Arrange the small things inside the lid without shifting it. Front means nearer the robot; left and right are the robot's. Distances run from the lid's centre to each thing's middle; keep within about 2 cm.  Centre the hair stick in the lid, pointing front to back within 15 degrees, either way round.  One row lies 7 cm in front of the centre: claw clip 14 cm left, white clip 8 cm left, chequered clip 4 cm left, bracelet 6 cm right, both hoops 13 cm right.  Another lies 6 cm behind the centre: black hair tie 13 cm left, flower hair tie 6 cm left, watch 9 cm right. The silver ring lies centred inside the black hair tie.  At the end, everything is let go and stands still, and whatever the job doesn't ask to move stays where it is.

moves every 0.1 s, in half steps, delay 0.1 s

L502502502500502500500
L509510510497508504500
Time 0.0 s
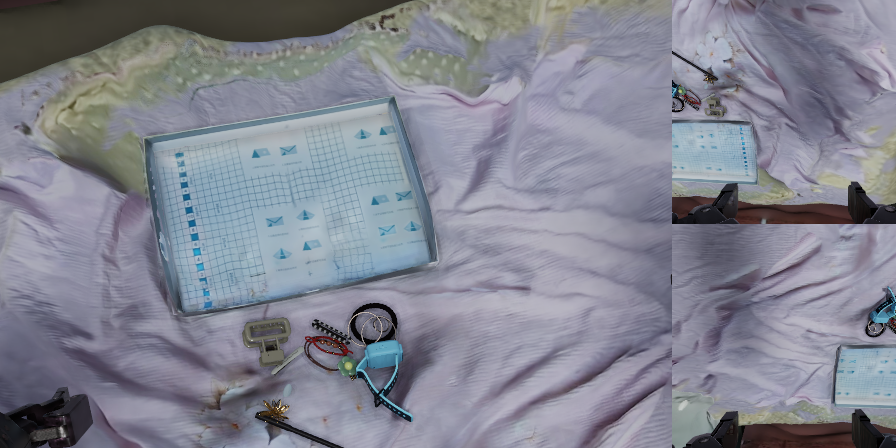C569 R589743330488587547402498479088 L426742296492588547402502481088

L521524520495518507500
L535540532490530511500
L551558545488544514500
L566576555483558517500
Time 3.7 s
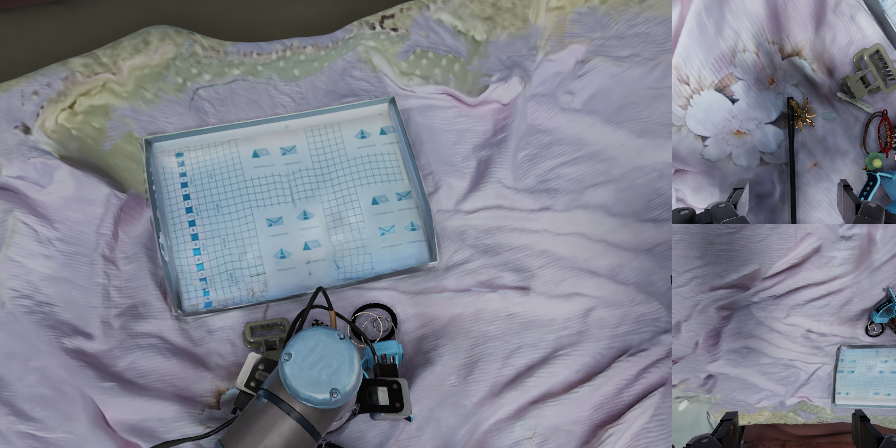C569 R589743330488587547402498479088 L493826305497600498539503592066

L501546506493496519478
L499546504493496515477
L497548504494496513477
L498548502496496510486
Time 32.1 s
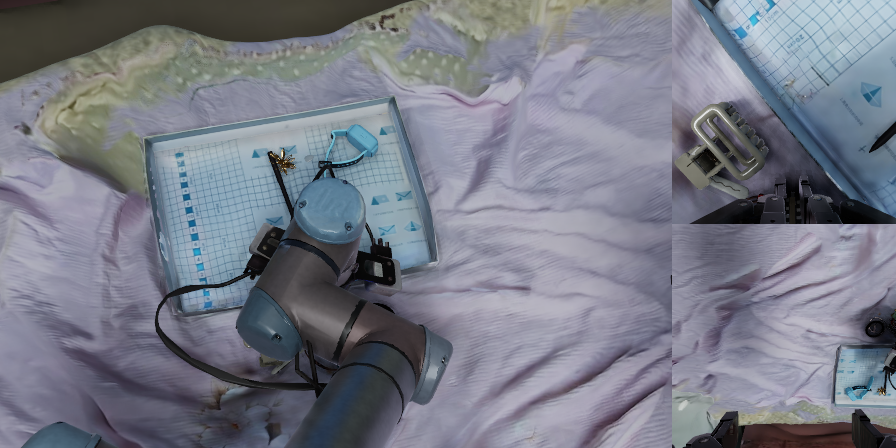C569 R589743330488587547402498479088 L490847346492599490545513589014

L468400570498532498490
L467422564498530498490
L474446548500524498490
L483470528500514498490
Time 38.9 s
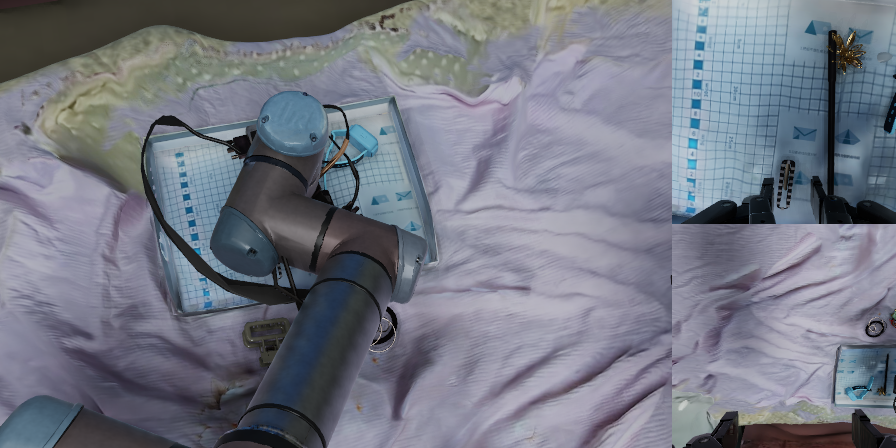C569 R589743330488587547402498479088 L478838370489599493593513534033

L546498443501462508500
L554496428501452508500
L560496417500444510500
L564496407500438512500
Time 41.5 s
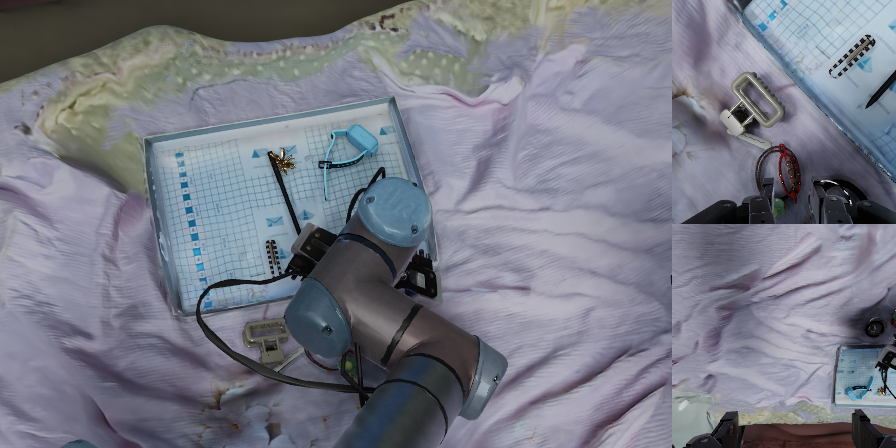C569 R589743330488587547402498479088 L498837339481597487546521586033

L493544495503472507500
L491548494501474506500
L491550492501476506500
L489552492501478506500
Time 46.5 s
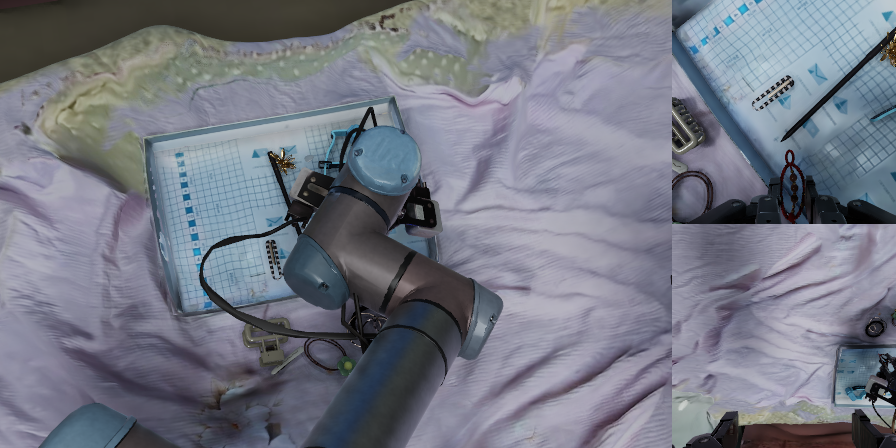C569 R589743330488587547402498479088 L501836364487599500540505591022

L502536537509510493490
L502536537509510493490
L502536535509510493490
L501540529507508495490
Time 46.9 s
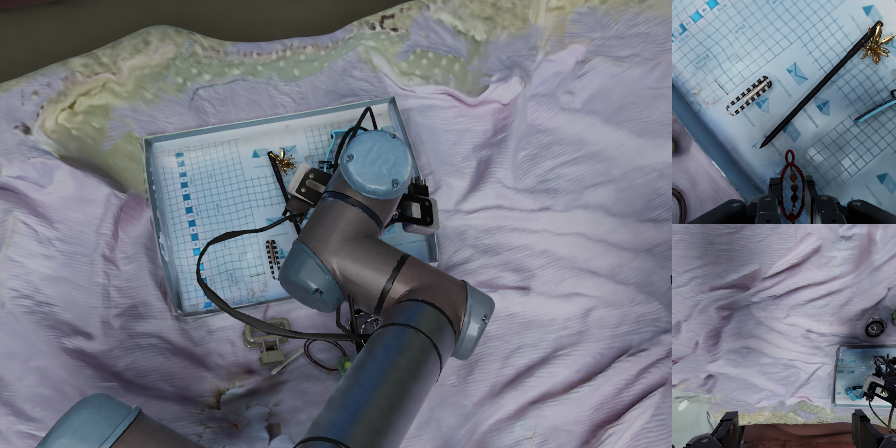C569 R589743330488587547402498479088 L501840368491599505544499590022

L498542522505504497490
L498540514
L497534508
L497528504
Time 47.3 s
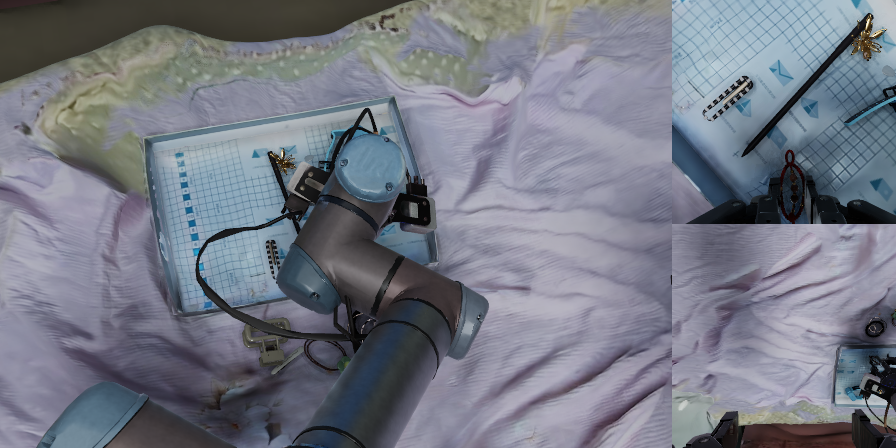C569 R589743330488587547402498479088 L501845371492599508546496589022

L496520501500500500514
L496514499500500500510
L496508499500500500510
L498506500500500500510
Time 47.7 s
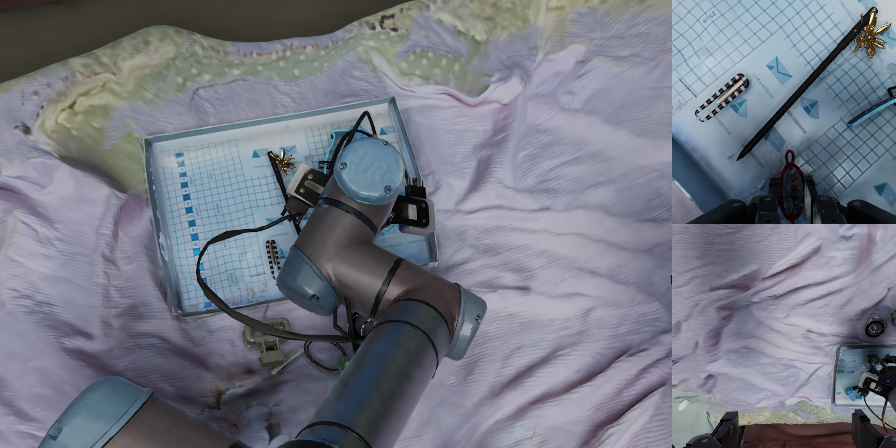C569 R589743330488587547402498479088 L501847372493599508546496588024

L498504500500500500505
L498504500
L498504498
hold
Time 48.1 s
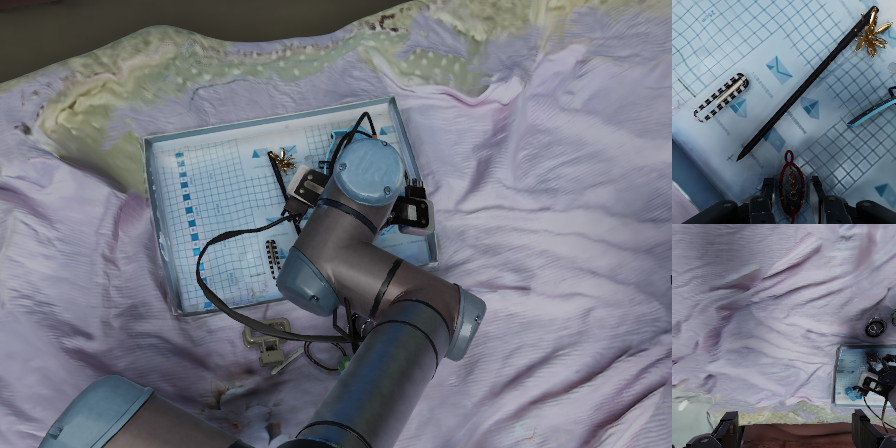C569 R589743330488587547402498479088 L501847372493599508546496588032

hold
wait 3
L500488500
L502478500
L501458492498502500500
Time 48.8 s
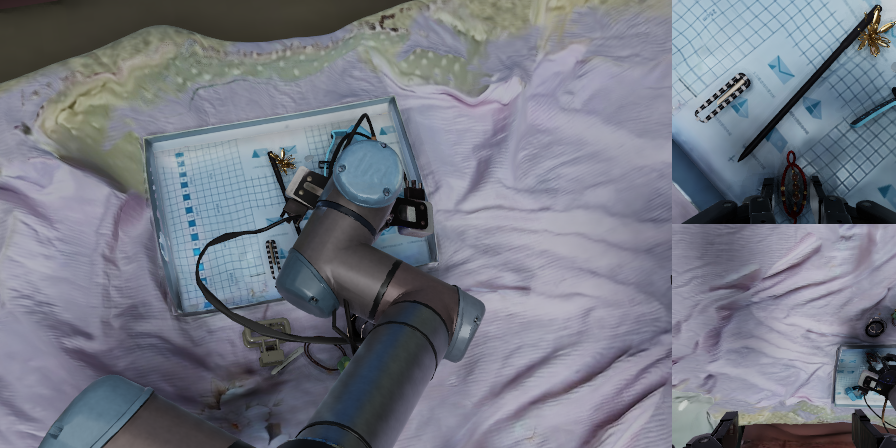C569 R589743330488587547402498479088 L501848372492599508546496588032

L500440486496504499500
L498438475488510498484
L496442465480514499484
L497456471482512499484
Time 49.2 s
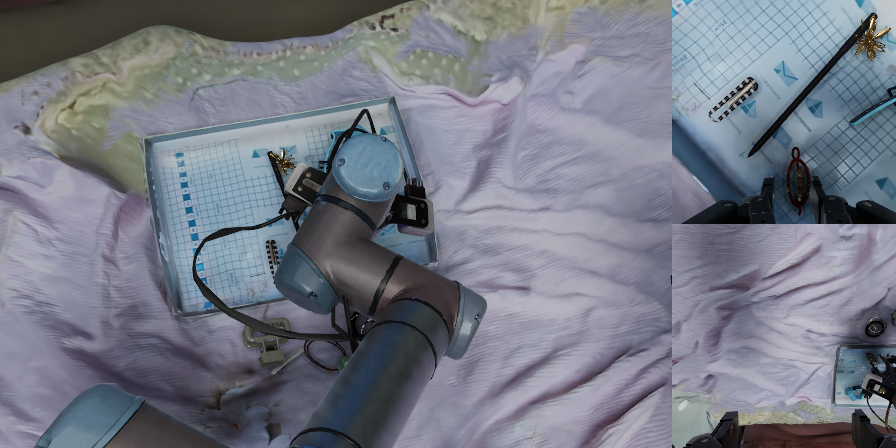C569 R589743330488587547402498479088 L501843370493600506548499588032

L497468479486510498490
L500480488492506499500
L501486496
L500490498
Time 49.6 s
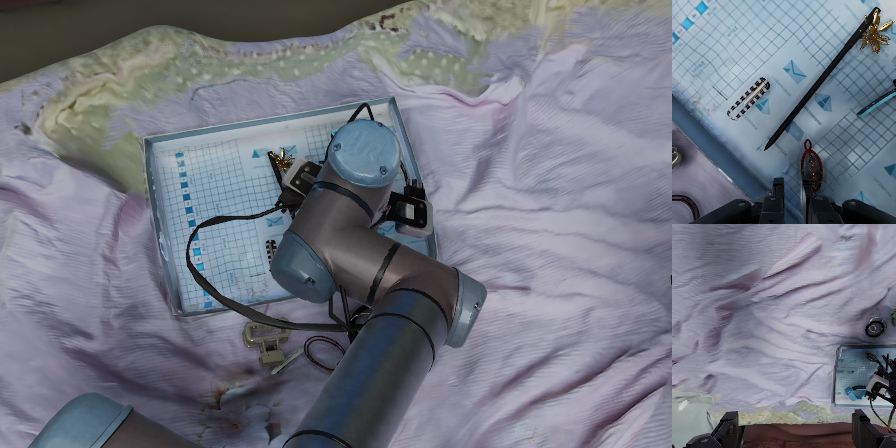C569 R589743330488587547402498479088 L500839366493600499552504585016

L502492500
L502494502
L502496502
hold
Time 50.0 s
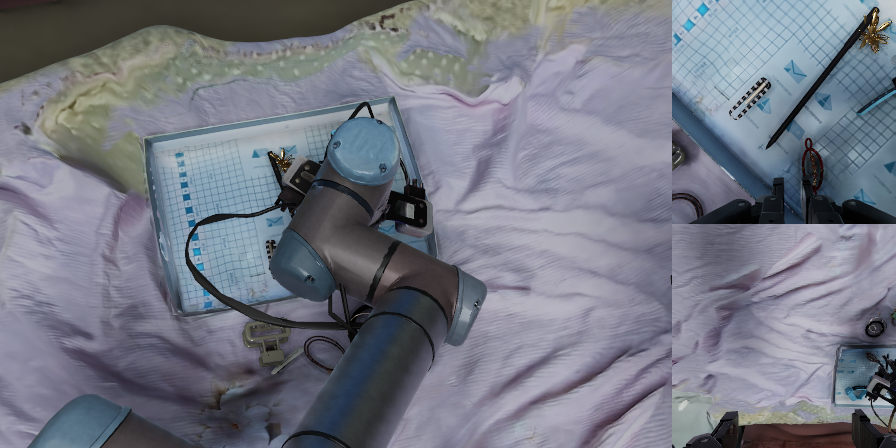C569 R589743330488587547402498479088 L500838366493600499552505585016

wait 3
L495498481498500500500
L484492435494504499500
L468484371486510500500
L453482318480514499500
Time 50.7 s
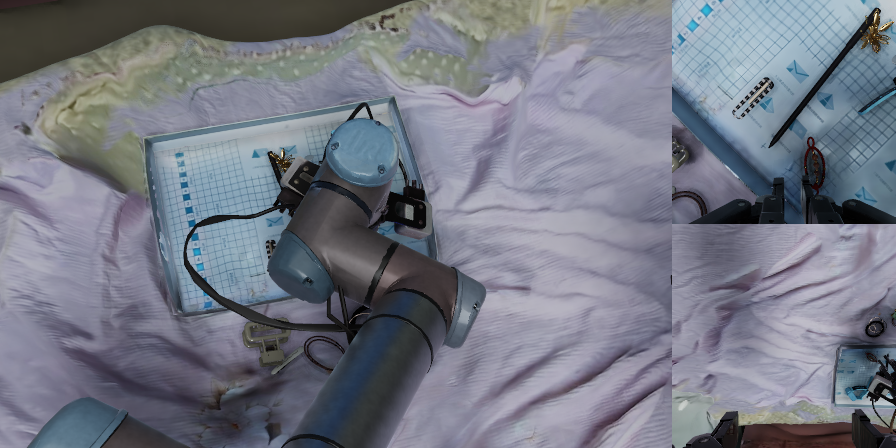C569 R589743330488587547402498479088 L500837364494600498553505585016

L445482292478516500500
L449486313480514499500
L462492362486510500500
L476498413490506500500
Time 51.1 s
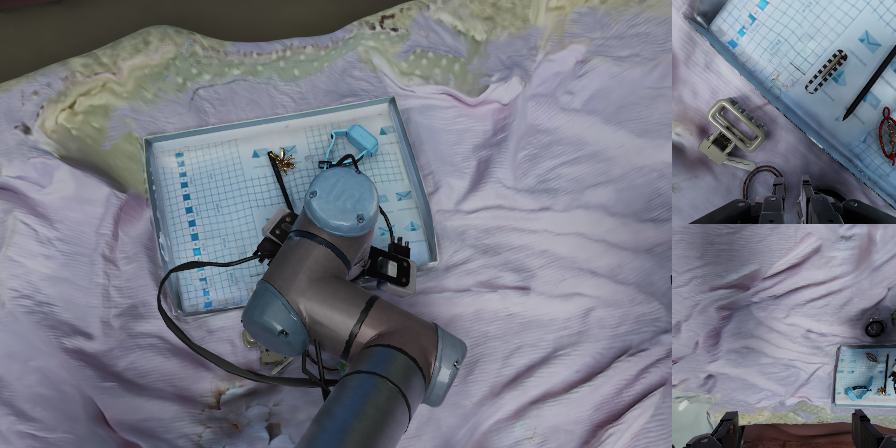C569 R589743330488587547402498479088 L494835342494599491557511581016

L488500451494504501500
L494502475
L496502487
L499502492
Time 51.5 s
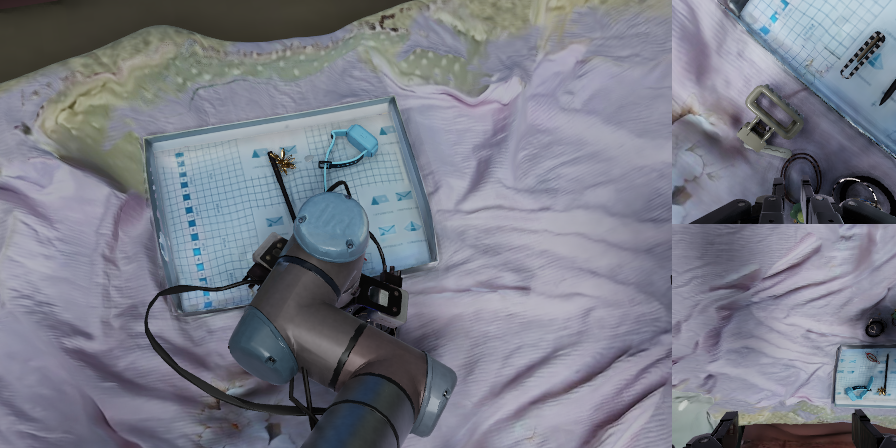C569 R589743330488587547402498479088 L492835335493599488559514580016

L499502496
hold
hold
hold
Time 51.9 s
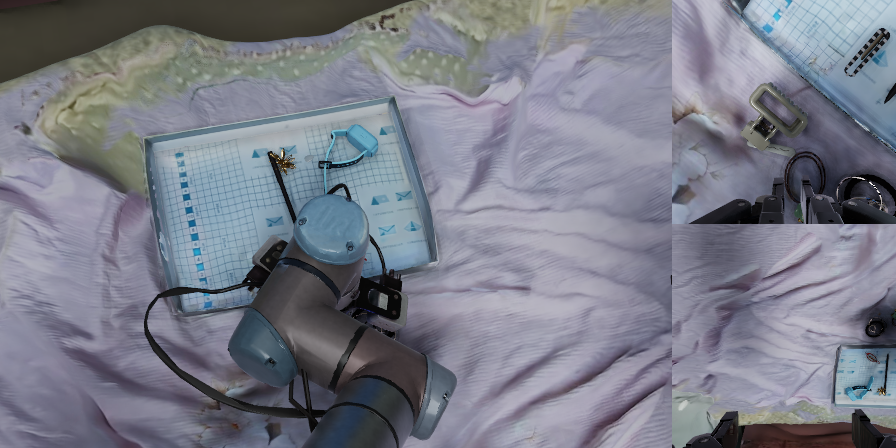C569 R589743330488587547402498479088 L492835334493599487559514579016

hold
L500512500498502498500
L498524498496504497500
L497536495494506497500
L495544493494508499500
L495548491492510499500
L495550491492510499500
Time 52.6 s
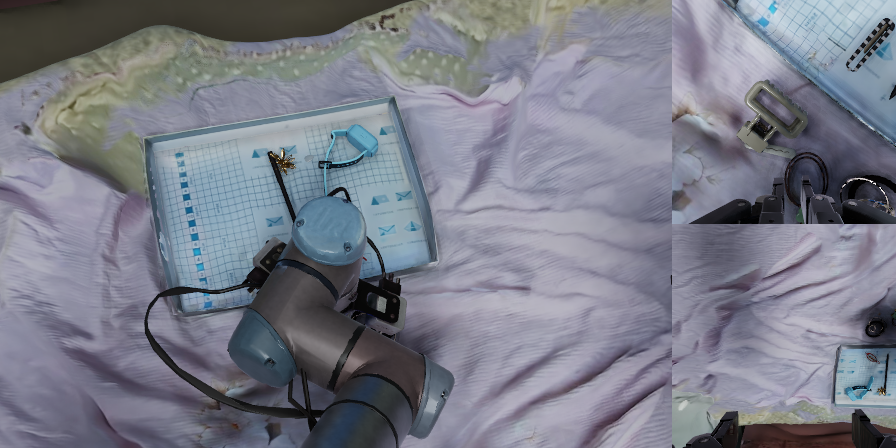C569 R589743330488587547402498479088 L492838333494599486561515577016

L495546491492508499500
L495538493494506499500
L495532493
L497522495
